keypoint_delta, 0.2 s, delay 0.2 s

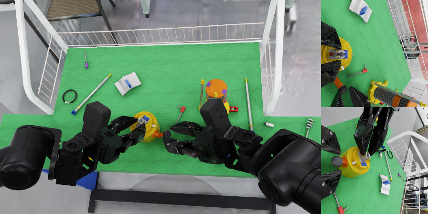R -109 791 262, -78 50 38, 57 31 76, 33. L -190 781 294, 43 68 59, 81 -1 -59, 24. Camera 874, -15 91 39, 99 16 0

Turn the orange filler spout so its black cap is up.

R499500500520512524482491473 L500500500504500497497500502
